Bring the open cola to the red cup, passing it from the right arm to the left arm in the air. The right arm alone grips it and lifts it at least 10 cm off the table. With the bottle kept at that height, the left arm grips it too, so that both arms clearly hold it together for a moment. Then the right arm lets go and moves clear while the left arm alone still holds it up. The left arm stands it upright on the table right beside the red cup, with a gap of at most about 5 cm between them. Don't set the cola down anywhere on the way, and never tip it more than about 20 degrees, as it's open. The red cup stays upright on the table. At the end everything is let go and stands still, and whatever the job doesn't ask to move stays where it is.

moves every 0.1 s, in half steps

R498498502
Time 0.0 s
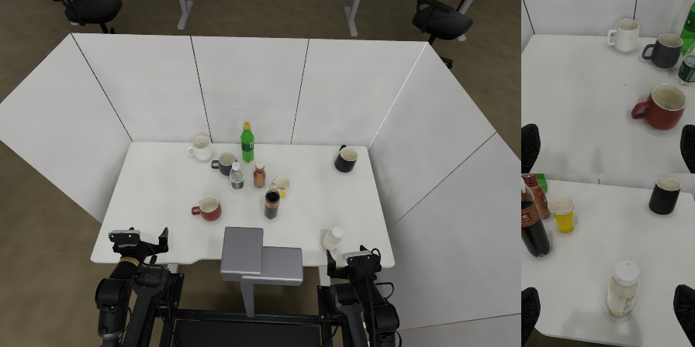C556 R569708315491550586599497513100 L418705329502549587600497500100

R497492510500496500500
R490482523498492500500
R485470539498490500500
R476454556498486500500
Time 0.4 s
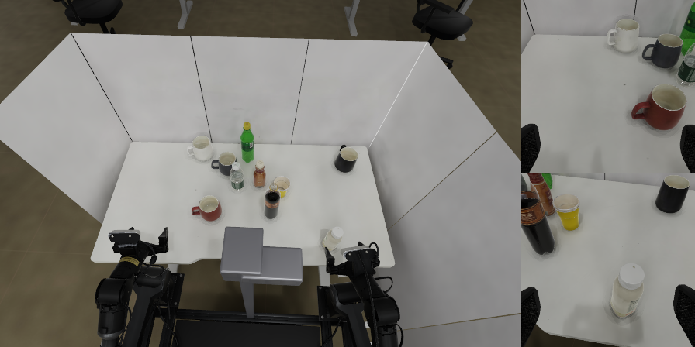C556 R568707318487553584599497517100 L418705329502549587600497500100

R467446571500484502500
R458446583500480502500
R447450596500478502500
R433456603500476502500
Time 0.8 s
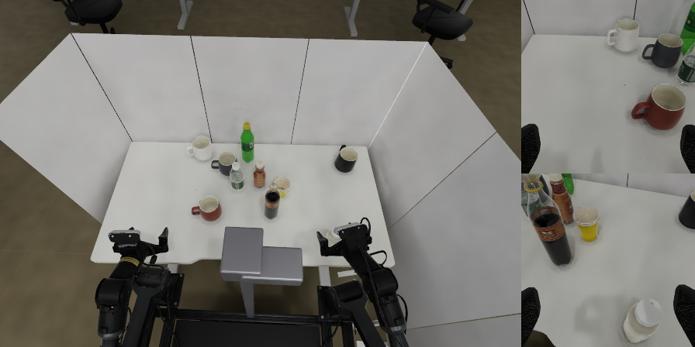C556 R560701331477556579596499529100 L418705329502549587600497500100

R424464610500476500500
R414474610500476500500
R401486609500474500500
R393498602500474500500
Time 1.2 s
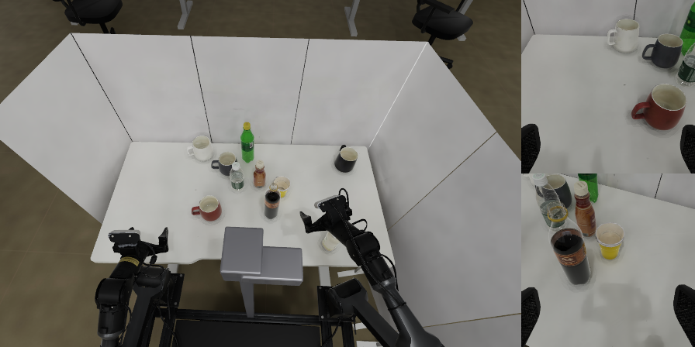C556 R547699347467560573591500541100 L418705329502549587600497500100

R392510594500476500500
R395516582502480500500
R403520569502482502500
R414518556502484502500
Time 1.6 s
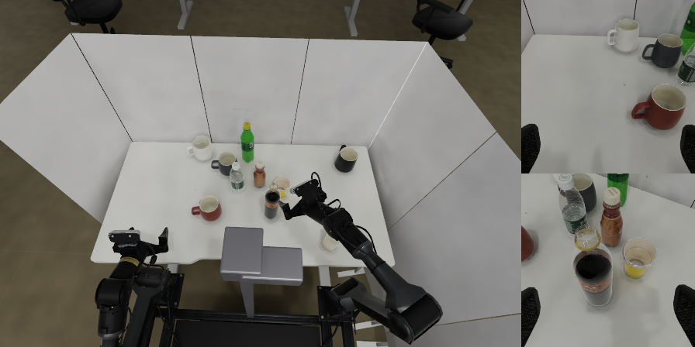C556 R531705360460563566586501551100 L418705329502549587600497500100

R433514543504488502500
R452504529504492502500
R473496518506496502500
R487490513
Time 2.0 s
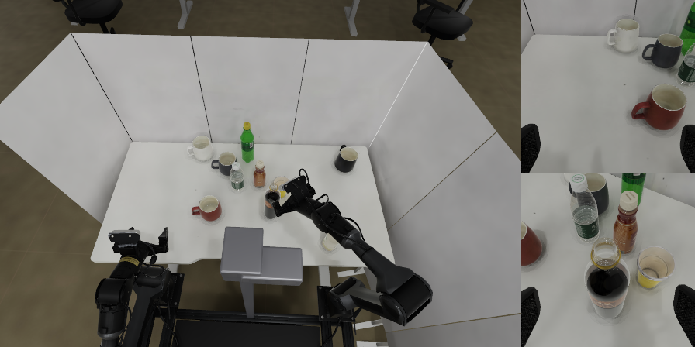C556 R524708363457563564584502554100 L418705329502549587600497500100

R493488511
R493490509
R493490509
R495490508
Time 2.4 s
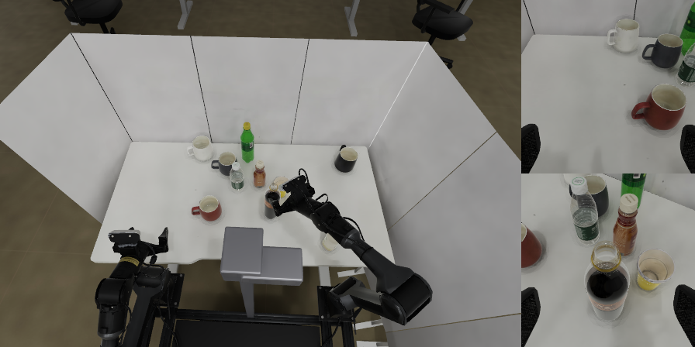C556 R523707363457563565584501555100 L418705329502549587600497500100

R496492506
R496494504
R498496502
hold
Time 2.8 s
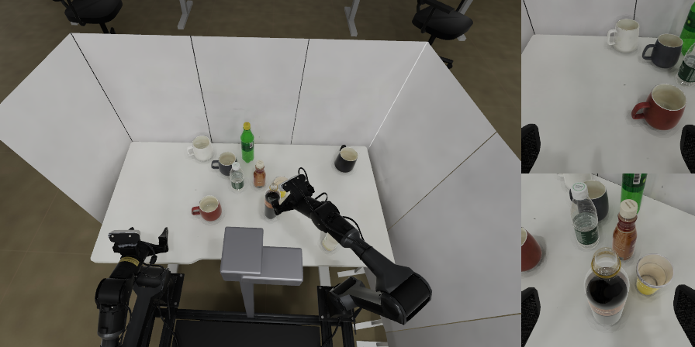C556 R523706364456562566584500555100 L418705329502549587600497500100

hold
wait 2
R491514515
R480524529
R473534540
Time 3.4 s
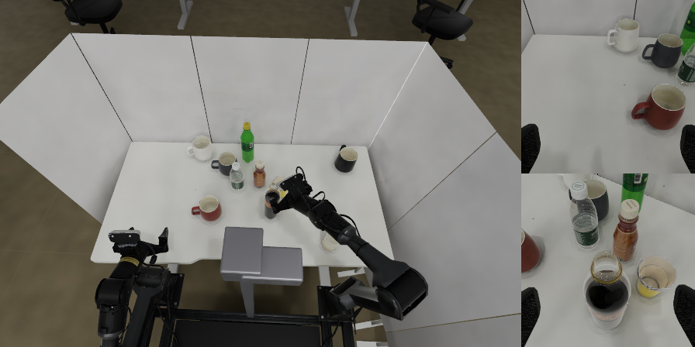C556 R521709367457562565584500555100 L418705329502549587600497500100

R473532540
R476528536
R480522529
R484516525
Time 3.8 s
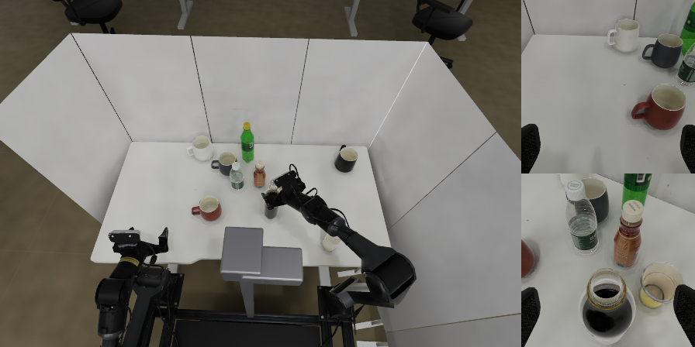C556 R517714372457562565584500555100 L418705329502549587600497500100

R487512519500500500465
R489510517500500500465
R491510515500500500479
R491510513
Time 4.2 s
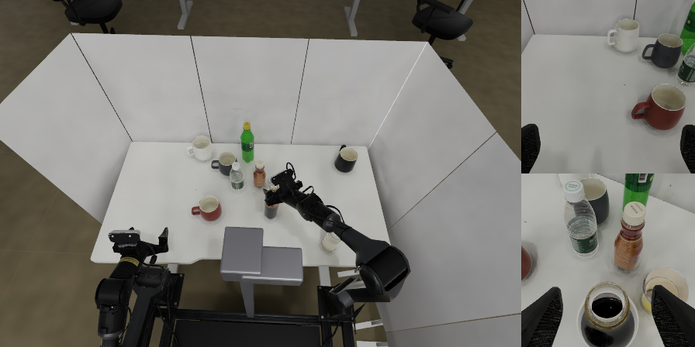C556 R515716375457562565584500555066 L418705329502549587600497500100

R493510513
R493508513
R495506508
R498502504
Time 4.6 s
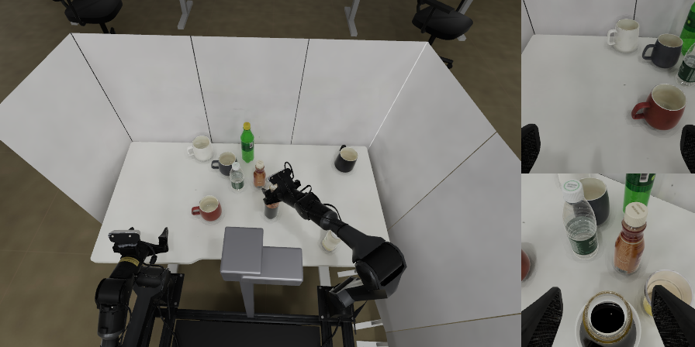C556 R514718377457562565584500555066 L418705329502549587600497500100

hold
hold
R500498500500500502460
R500500500500500500460
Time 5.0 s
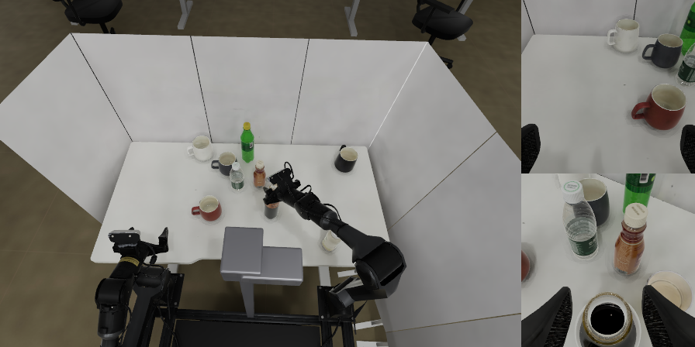C556 R514718377457562565583500555042 L418705329502549587600497500100

R502500500500500500460
R502500500500500500469
R502500500500500500472
R502500500500500500472
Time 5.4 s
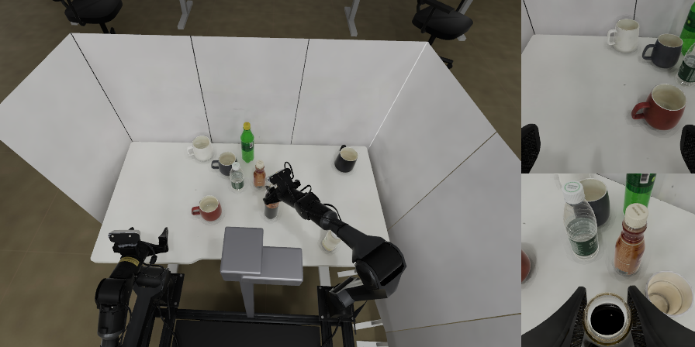C556 R514718377456562565583500555029 L418705329502549587600497500100

R502500500500500500472
hold
hold
hold
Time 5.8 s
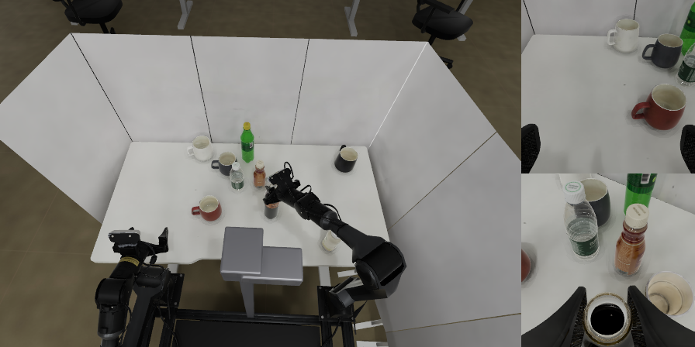C556 R514718377456562565583500556029 L418705329502549587600497500100

hold
R500492498 L510500501502510500500
R500484498 L520500505502518500500
R500466498 L537500507504532500500
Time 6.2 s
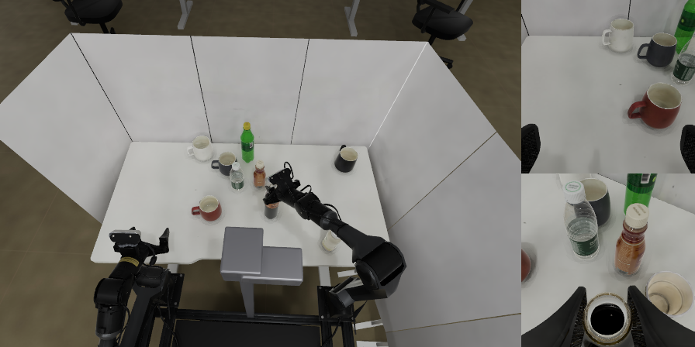C556 R514718377456562565583500556029 L419705329504549587600497497100

R500448496 L547498513506540500500
R496424494502498502490 L557496516508546499500
R492402495506496504490 L563496518508548499500
R485384493509494507490 L572496519508550497500
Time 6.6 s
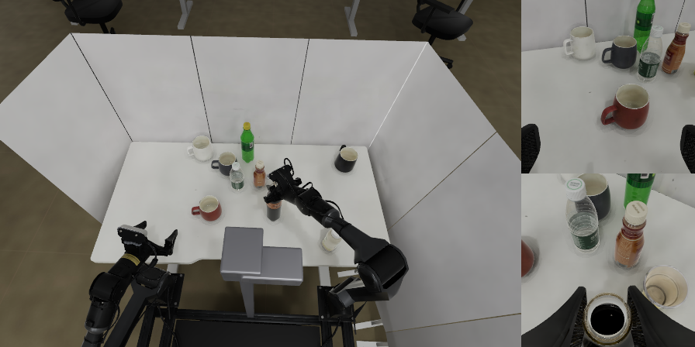C556 R515712375458567562583500556029 L428704331527545585596499470100

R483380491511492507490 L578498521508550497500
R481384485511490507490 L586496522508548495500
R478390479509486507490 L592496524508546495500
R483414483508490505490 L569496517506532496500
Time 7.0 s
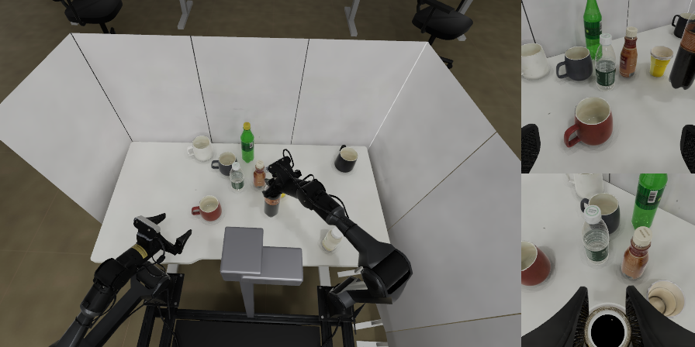C556 R512698374453564561580501560017 L441704334549542577585499447100

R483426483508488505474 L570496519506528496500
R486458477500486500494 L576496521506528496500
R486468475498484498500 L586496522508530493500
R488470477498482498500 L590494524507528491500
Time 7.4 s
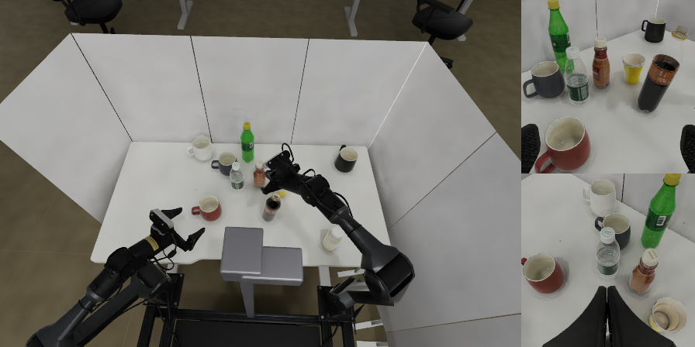C556 R509689371448561559575501566000 L452704338561539570576500435100

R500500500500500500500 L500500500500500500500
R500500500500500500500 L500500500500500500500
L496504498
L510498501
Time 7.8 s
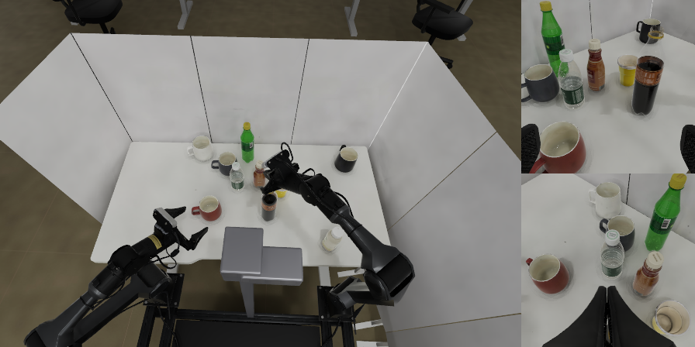C556 R508688371446561559574501567000 L453704338561538569575500434100

L508496501
L506498502
L506498502
R517516487500504498540 L506498502
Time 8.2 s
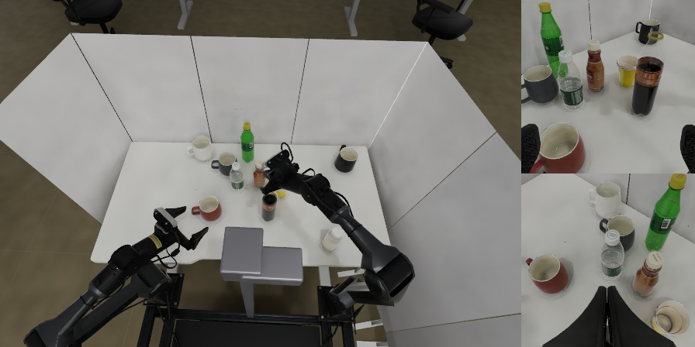C556 R508689371447561558574501567006 L454704338562538569575500433100

R532530474500508498540 L504498500
R544546465500512498540
R546550467500512500540
R538546471500510500540
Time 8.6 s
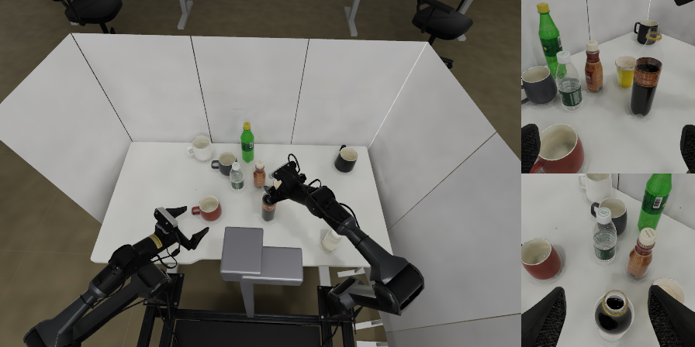C556 R515696366451563561578500563069 L454704338562538569574500433100

R532538476500508502539
R519522487502506502523
R514520493502506502508
R510520495
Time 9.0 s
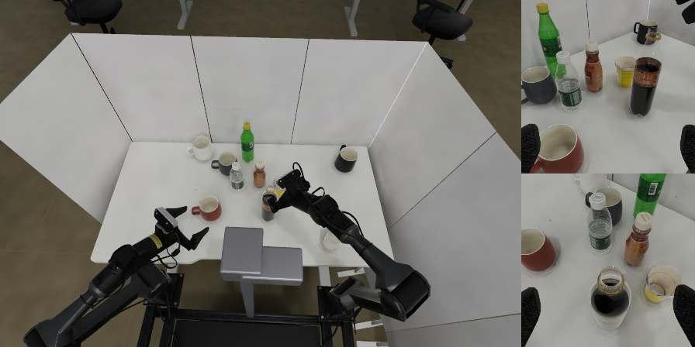C556 R519701363453563562580500560099 L454704338562538568574500433100

R510522495
R508520493
R508518495
R508516495
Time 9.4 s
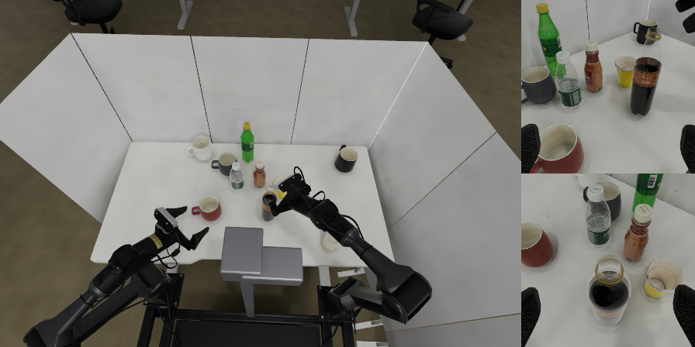C556 R520704362453563562580500560099 L454704338562538568574499433100

R506516496500502502500
R508516495
R506510498
R504506500
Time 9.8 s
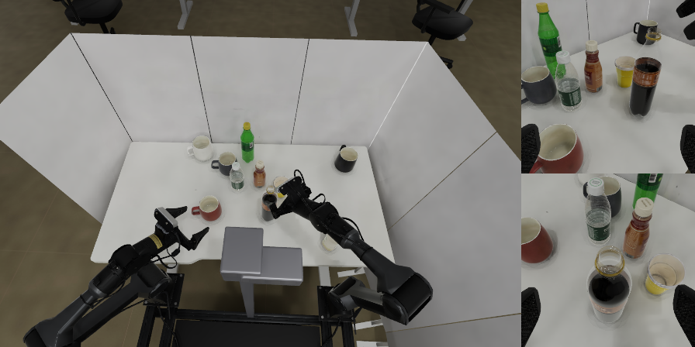C556 R520707361453563562580500560099 L454704338562538568574499433100

hold
hold
hold
R504502502
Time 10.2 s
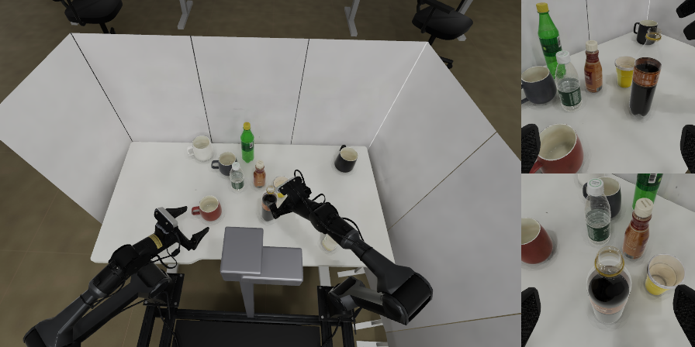C556 R520707361453562563580500560099 L454704338562538568574499433100

hold
hold
hold
hold
R489510515500502500500
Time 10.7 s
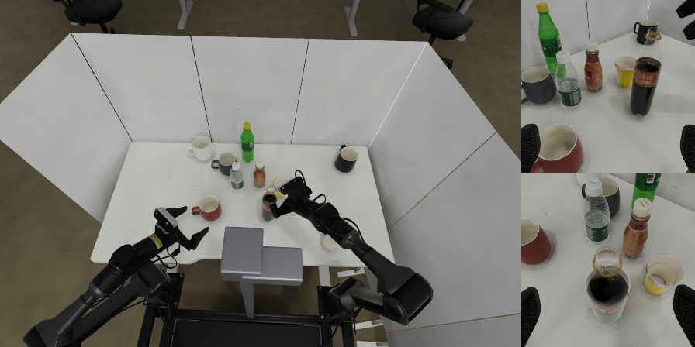C556 R520707361453562563580500559099 L454704338562538568574499433100

R480520529
R471534540500504500500
R469536544
R469528540
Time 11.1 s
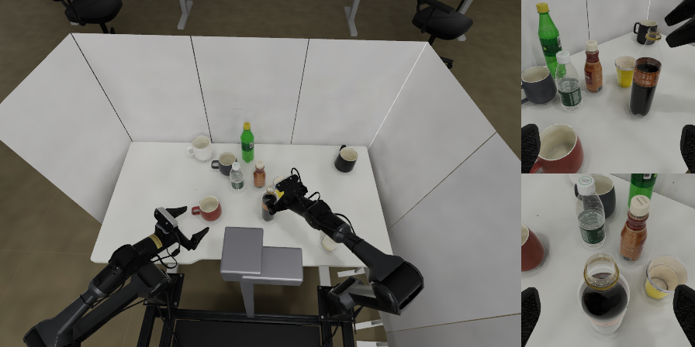C556 R518712367455563564582501557099 L454704338562538568574499433100

R470520534
R474514528
R478510524502498502466
R479508520502498502466
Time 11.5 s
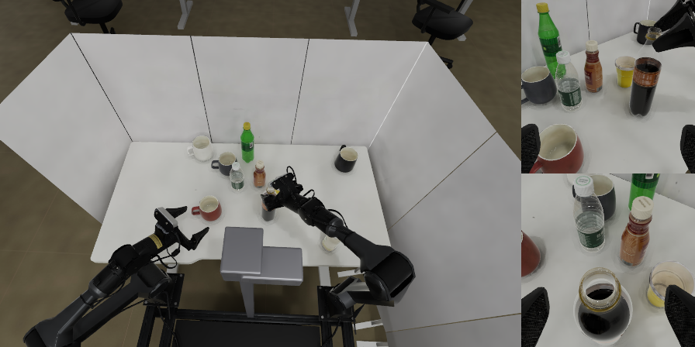C556 R515716371455562564582501557077 L454704338562538568574499433100

R481506519502498500479
R483506517
R483506517
R483506517
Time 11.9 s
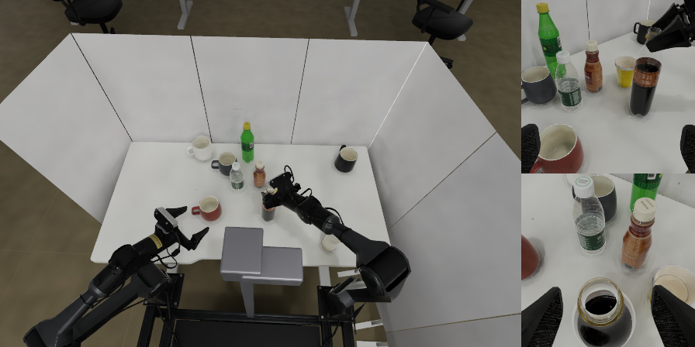C556 R514718373455562564582501557066 L454704338562538568574499433100

R487504513
R489500509
R490498507
R492496505
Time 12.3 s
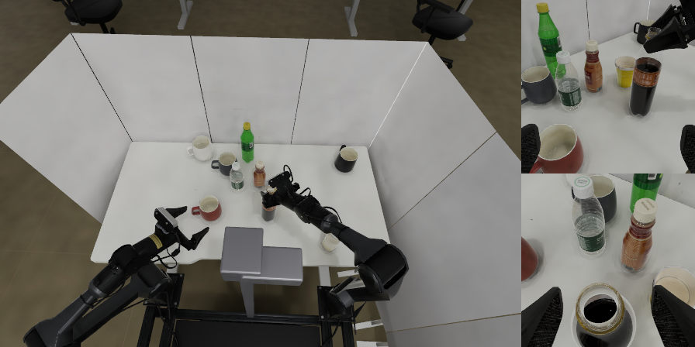C556 R513718374455562564582501556066 L454704338562538568574499433100

R492496505502498500460
R492496505502498500460
R494498504502498500460
R496500502500498500469
